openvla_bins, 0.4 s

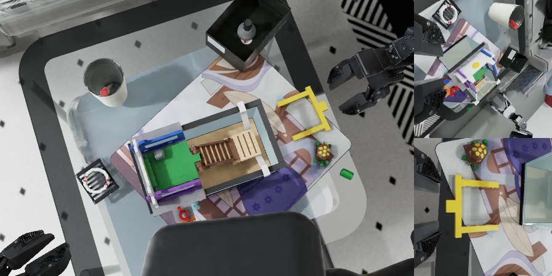R 299 -94 1176, -46 37 81, -38 -90 20, 42. L -263 183 891, 62 -46 64, 78 28 -56, 32. Camera 1174, 0 -21 -98

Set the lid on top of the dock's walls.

119 136 145 130 127 126 130 128 128 128 128 128 128 99
